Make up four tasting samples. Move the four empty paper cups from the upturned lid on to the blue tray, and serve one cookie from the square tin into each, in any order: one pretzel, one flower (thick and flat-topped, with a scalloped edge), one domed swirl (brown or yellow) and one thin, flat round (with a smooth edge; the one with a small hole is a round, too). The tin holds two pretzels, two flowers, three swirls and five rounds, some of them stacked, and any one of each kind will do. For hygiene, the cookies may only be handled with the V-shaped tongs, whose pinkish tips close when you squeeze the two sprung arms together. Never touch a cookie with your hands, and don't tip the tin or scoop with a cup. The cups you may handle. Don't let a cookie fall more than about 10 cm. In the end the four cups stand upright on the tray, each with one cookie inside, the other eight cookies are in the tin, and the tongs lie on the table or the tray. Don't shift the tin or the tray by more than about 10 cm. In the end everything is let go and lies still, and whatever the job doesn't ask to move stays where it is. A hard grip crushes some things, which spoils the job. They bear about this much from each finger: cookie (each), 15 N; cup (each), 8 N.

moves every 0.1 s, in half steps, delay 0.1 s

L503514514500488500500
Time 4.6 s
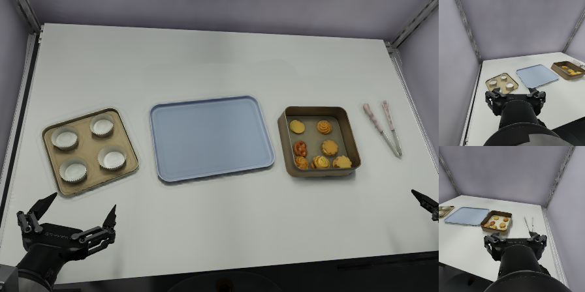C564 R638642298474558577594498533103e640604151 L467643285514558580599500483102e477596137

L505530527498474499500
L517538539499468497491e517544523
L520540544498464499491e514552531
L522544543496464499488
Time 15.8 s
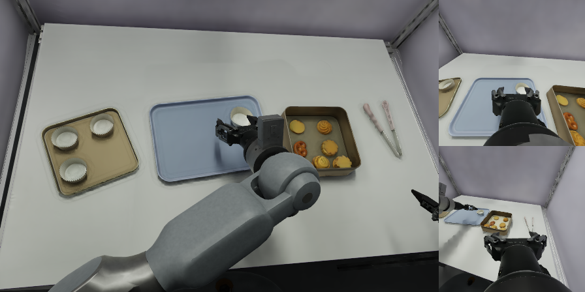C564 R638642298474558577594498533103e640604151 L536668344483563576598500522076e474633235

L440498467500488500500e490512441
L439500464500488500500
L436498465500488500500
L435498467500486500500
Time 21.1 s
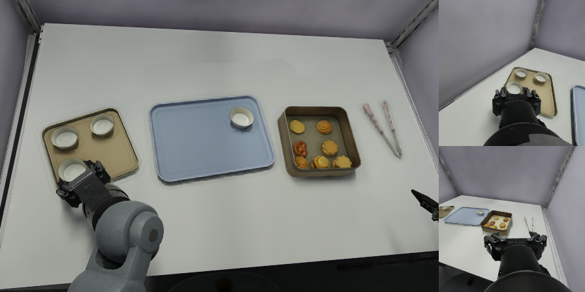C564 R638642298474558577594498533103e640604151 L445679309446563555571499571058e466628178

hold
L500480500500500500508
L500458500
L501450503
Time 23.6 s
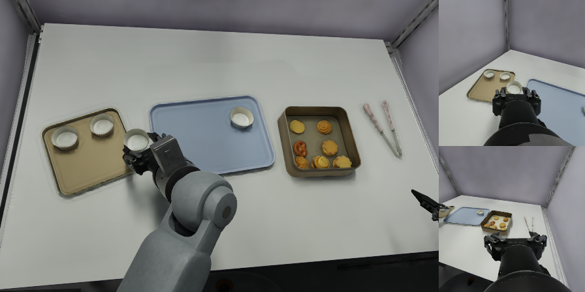C564 R638642298474558577594498533103e640604151 L481669327455563563581499558058e476637197

L561502530500508500500e512508543
L562504528498508499500e510506547
L561502530499508502500
L564504529499508502500
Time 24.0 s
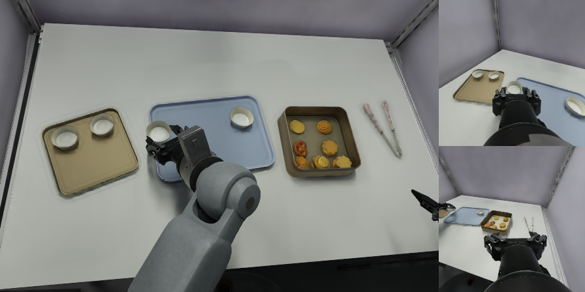C564 R638642298474558577594498533103e640604151 L495669334459563566585499553058e481639206

L564504529500508500500
L561502530500506500500
L561504530498508499500e513500550
L562504528497508501500e508498552
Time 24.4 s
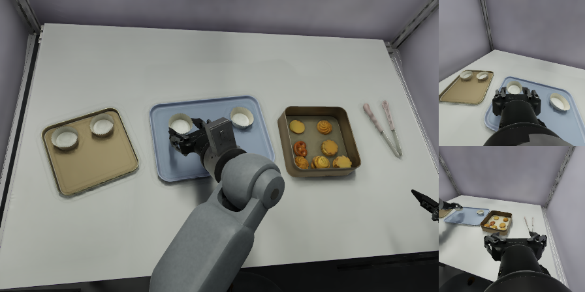C564 R638642298474558577594498533103e640604151 L507669339462563568587499549058e485640213

L555502529499508502500
L558504526500508500500
L537504516
L529512513e498496529
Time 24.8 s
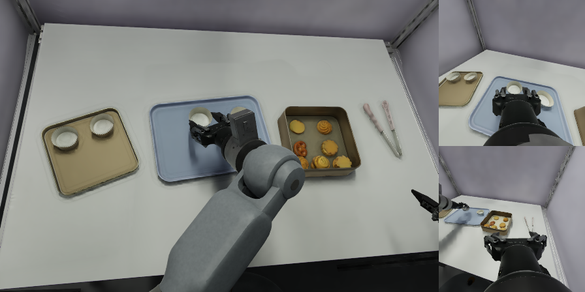C564 R638642298474558577594498533103e640604151 L519669345466563570590499544058e488640222

L529518515500504500500e492494531
L523516513
L512520507
L511522504
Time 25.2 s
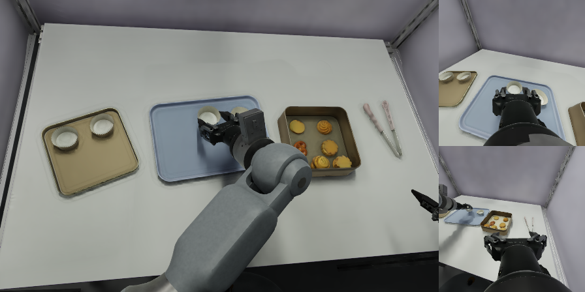C564 R638642298474558577594498533103e640604151 L523672347467563570590499543058e488639226

L507522503e491496512
L506518502e486496514
L499510502
L500510500
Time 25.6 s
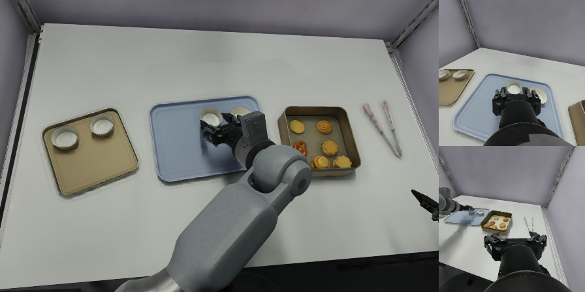C564 R638642298474558577594498533103e640604151 L525675348467563570590499543058e487639227

L498512499
L500514500
L500514500
L498512499
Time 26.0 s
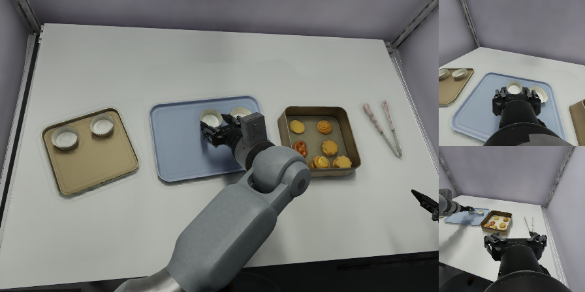C564 R638642298474558577594498533103e640604151 L525677348467563570590499543058e487639227

L498508499499502502517
L499504497499502502517
L499504497500500500513
hold
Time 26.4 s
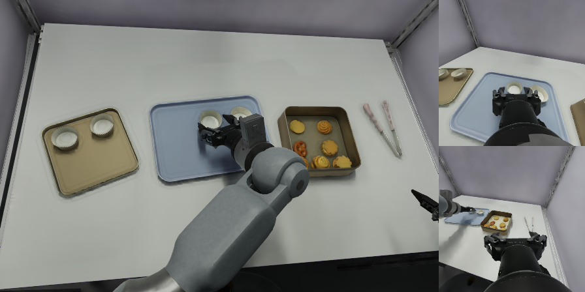C564 R638642298474558577594498533103e640604151 L525678348467563571591499542074e487639227

hold
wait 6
L502478494500498500500
L504456489500496500500
L494444483500494500500
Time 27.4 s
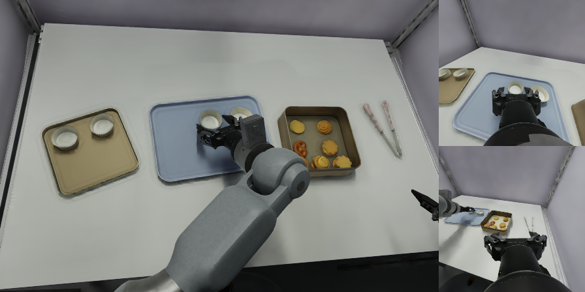C564 R638642298474558577594498533103e640604151 L524674346466563570590500544074e487639226

L478446479501492498500
L453468478501490498500
L439488479501492498500
L429500479500492500500
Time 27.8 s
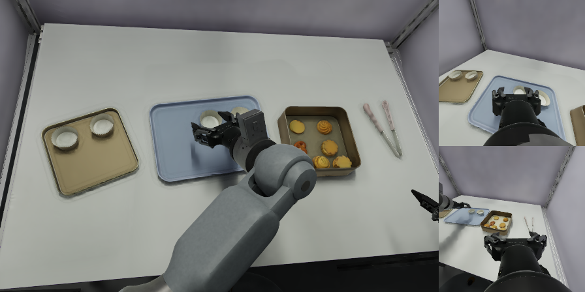C564 R638642298474558577594498533103e640604151 L518668342463563568587500548074e486639224

L431498480500492500500
L433498479500492500500
L433498479500492500500e481500459
L432498481501492498500e485500456
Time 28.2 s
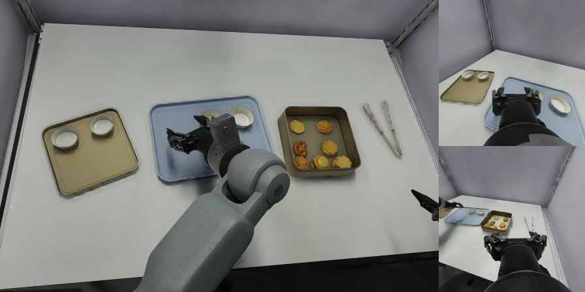C564 R638642298474558577594498533103e640604151 L503668338458563566585500553074e479638218

L431498480501492498500
L431498480500494500500
L433498479500494500500
L433498479500492500500e488496459
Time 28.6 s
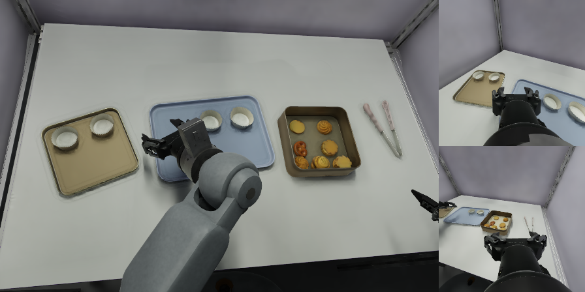C564 R638642298474558577594498533103e640604151 L487669334455563563581500558074e473637210

L431498480501492498500e495498457
L433500479501492498500
L429498479500492500500
L431500480500492500500
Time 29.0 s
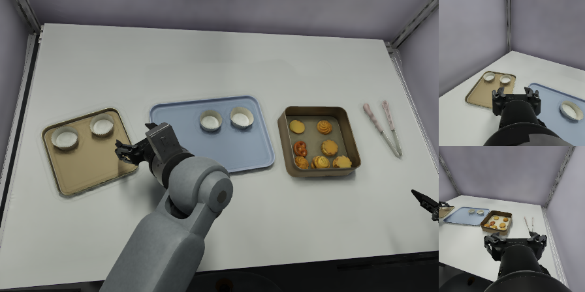C564 R638642298474558577594498533103e640604151 L473669329452563560578500562074e470635202

L431500480500492500500e487490467
L433500479500492500500e489490466
L435500480500492500500
L459498489
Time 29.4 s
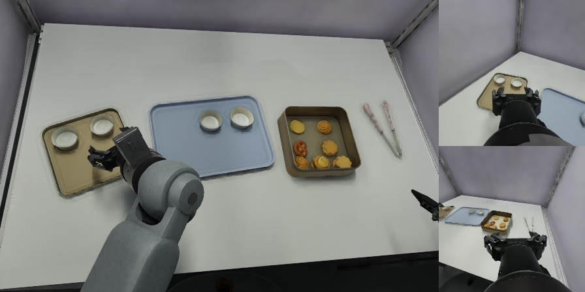C564 R638642298474558577594498533103e640604151 L461669326449563558575500566074e466634197

L466498489500496500500
L466500489
L463498490502496501500
L473498492
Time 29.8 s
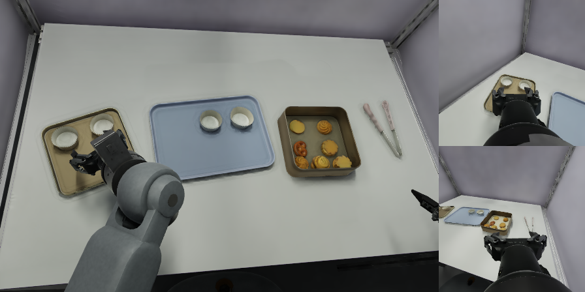C564 R638642298474558577594498533103e640604151 L452669323447563556573500569074e463631194

L479500492501498498500
L479500494
L484498496500498500500
L491500496
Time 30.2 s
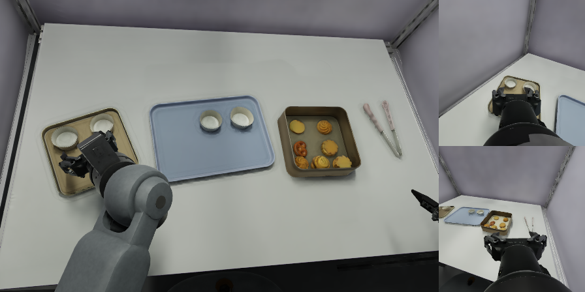C564 R638642298474558577594498533103e640604151 L448669322446563556572500569074e461630192

L491500496
L489500496500498500500
L488500498
L491502496
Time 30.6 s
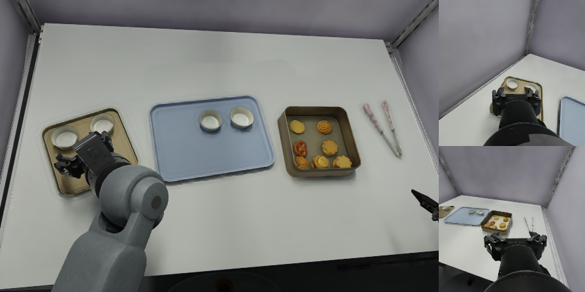C564 R638642298474558577594498533103e640604151 L446669322446563556571500570074e461630192

L489502496500498500500
L494500498
Le490496505
Le490496503
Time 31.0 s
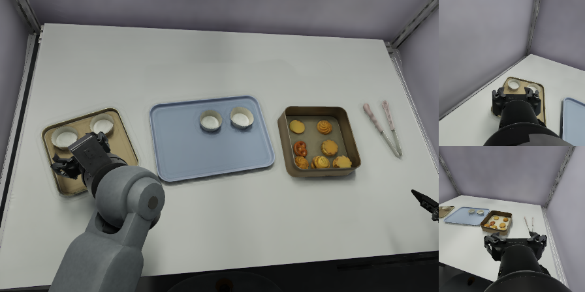C564 R638642298474558577594498533103e640604151 L445669321445563555571500571074e460629191

hold
hold
hold
L491516514
L478530524
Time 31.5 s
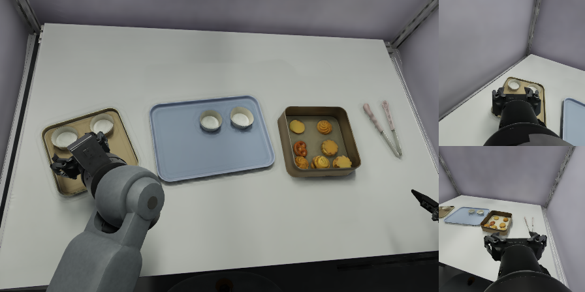C564 R638642298474558577594498533103e640604151 L444670322445563555571500570074e459629193

L467540530498500499495
L462540533498500499495
L475526521500498500495
L481520512
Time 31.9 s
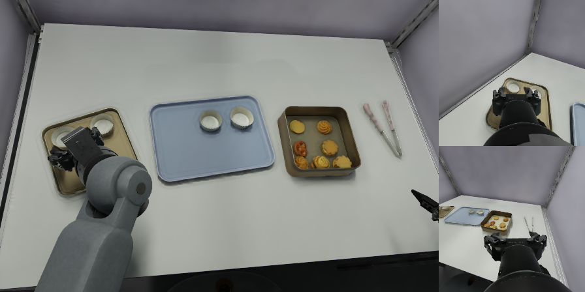C564 R638642298474558577594498533103e640604151 L439676328446563555571500570070e458629196

L485520516
L488514510500500500495
L495504502500500500495e490494505
L498500499500500500495
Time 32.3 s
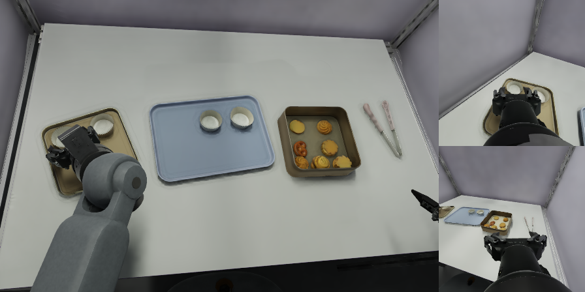C564 R638642298474558577594498533103e640604151 L437679330445563555571499571066e458629198

L500498500500500500495
L500498500500500500495
L499498502500500500495
L499500502500500500495
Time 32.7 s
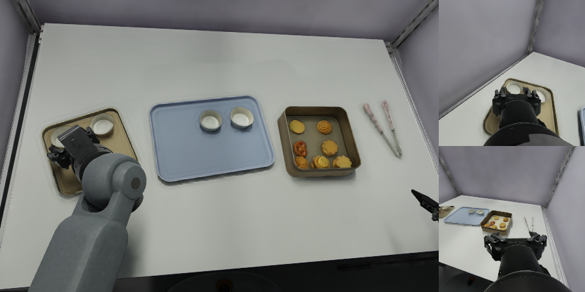C564 R638642298474558577594498533103e640604151 L436679330445563555571499571060e457629198

L500500500500500500495
hold
hold
L500502500500500500508
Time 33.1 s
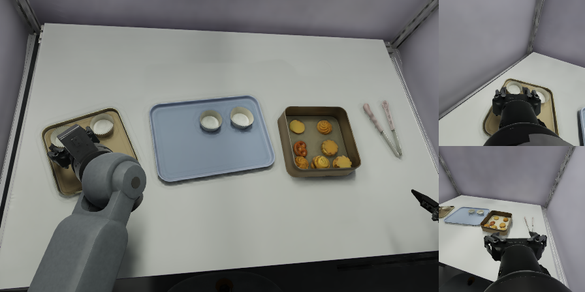C564 R638642298474558577594498533103e640604151 L436679330445563555571499571058e457628198

L500480500
L500458500
L499448502
L500452504
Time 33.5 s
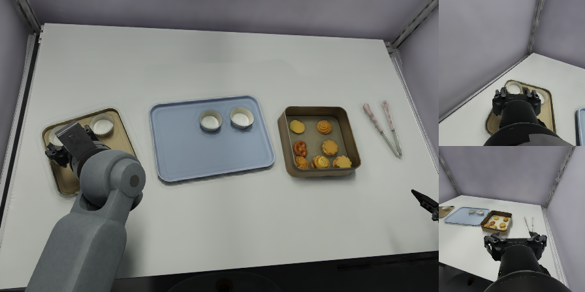C564 R638642298474558577594498533103e640604151 L436674329445564555571500571058e456628198

L500472504
L499486504e490494503
Le491494501
hold
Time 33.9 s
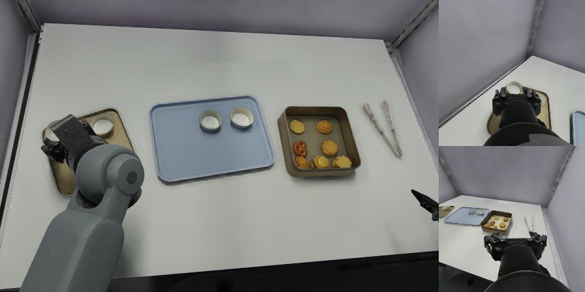C564 R638642298474558577594498533103e640604151 L436670329445563555571500571058e455628199

hold
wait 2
L523500502500506500500
L544500502500510500500
L566500501500514500500
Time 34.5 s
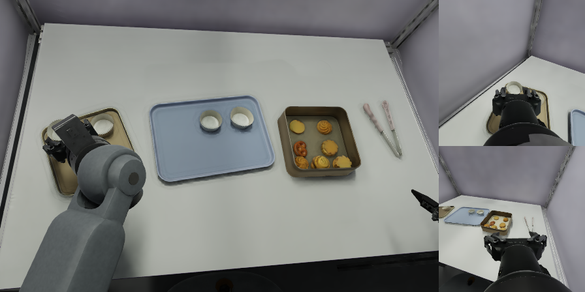C564 R638642298474558577594498533103e640604151 L440670330447563557573500569058e455627199

L572500502500516500500
L575502500500516500500
L575502500500516500500
L577502499498516499500e495496502
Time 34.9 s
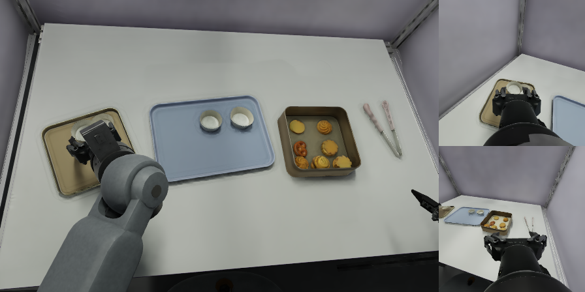C564 R638642298474558577594498533103e640604151 L454670330453563562580500561058e455628198

L575502500498516499500e492496505
L571498503500516500500
L572498502500516500500
L574498502501518498500
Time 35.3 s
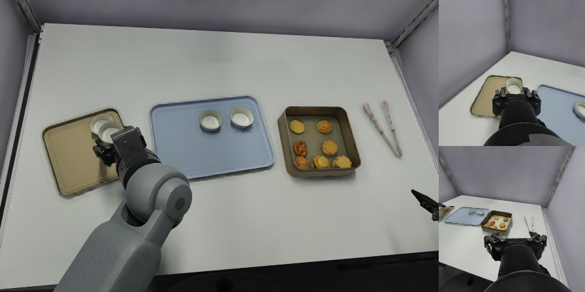C564 R638642298474558577594498533103e640604151 L469670330460563566586501551058e455628199

L574498502501518498500
L572500502500516500500
L576500503500516500500
L576500503500516500500e499502519
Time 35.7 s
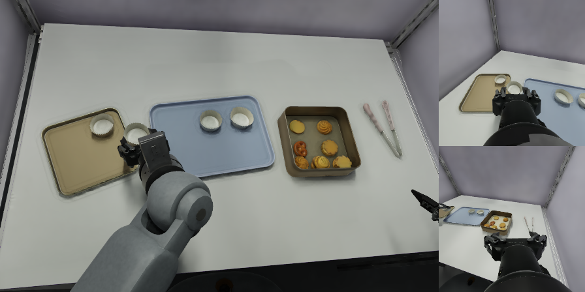C564 R638642298474558577594498533103e640604151 L483670331468563570591500541058e457629201

L574498502500516500500e499500521
L572498502500516500500
L572500502500516500500
L575500500501516498500
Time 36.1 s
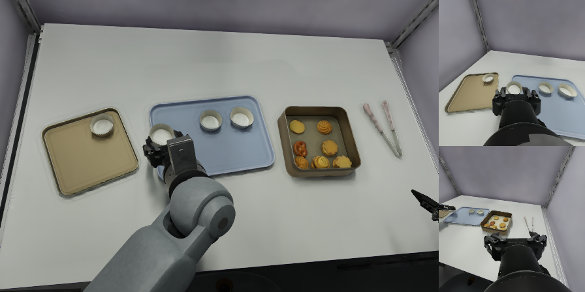C564 R638642298474558577594498533103e640604151 L498670331476563574595500531058e458630205

L573500500501516498500
L575500500500516500500e502502529
L574500502500516500500e502502535
L570500501500516500500
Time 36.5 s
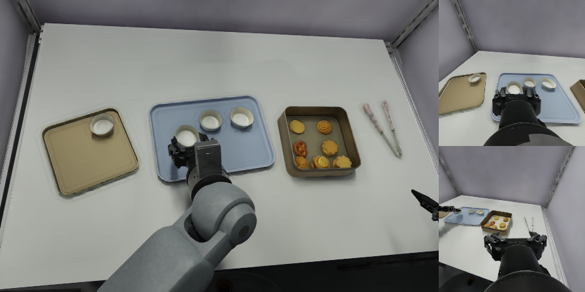C564 R638642298474558577594498533103e640604151 L511669331484563576598500521058e460631208

L570502501500516500500
L575502500500516500500
L572502502500516500500e509502538
L572502502500516500500e505500543
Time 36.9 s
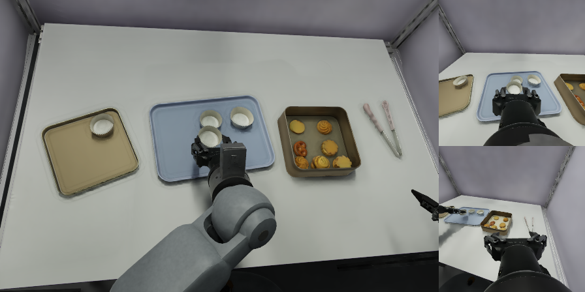C564 R638642298474558577594498533103e640604151 L528669331494563577600499509058e463632214

L568502502499516502500
L570504501497516501500
L570502501500516500500
L542502501500508500500e497494535
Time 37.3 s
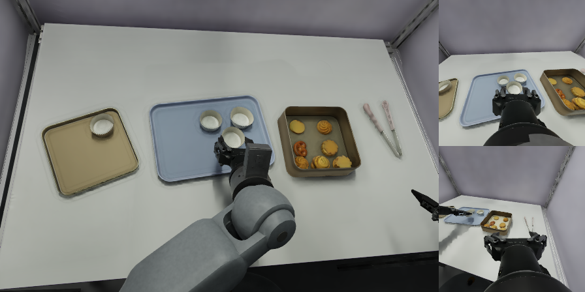C564 R638642298474558577594498533103e640604151 L542669332502563578600500498058e464633221

L533512498500508500500e490490537
L531512503502508501500
L530516499499508502500
L521518501
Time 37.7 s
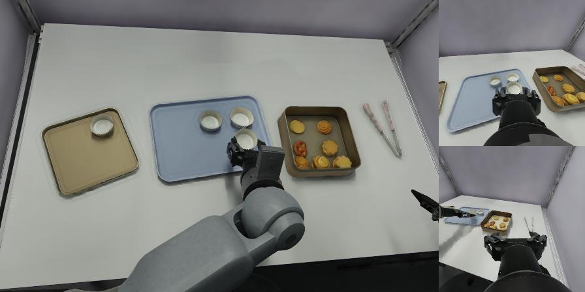C564 R638642298474558577594498533103e640604151 L548671331506563577600500493058e465632226

L512522502e491490524
L509524499e486488525
L502518501499502502500
L501512498
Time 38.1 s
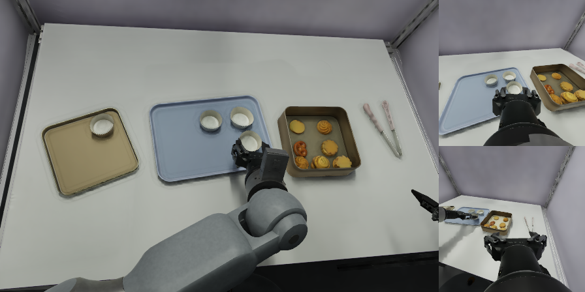C564 R638642298474558577594498533103e640604151 L551675331507563577600500492058e464631229

L500510500
L500512500
L500514500e491492512
L500514500e491492514
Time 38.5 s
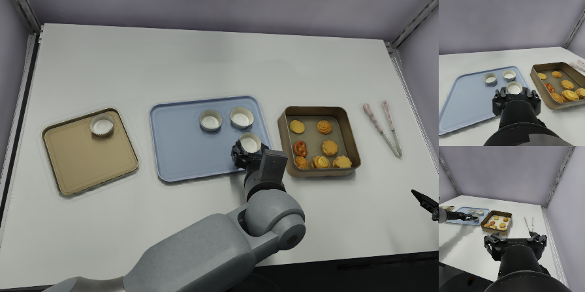C564 R638642298474558577594498533103e640604151 L551676331507563577600500491058e464631230

L497512501
L498510499500500500517
L498504499500500500517
L498502499500500500512
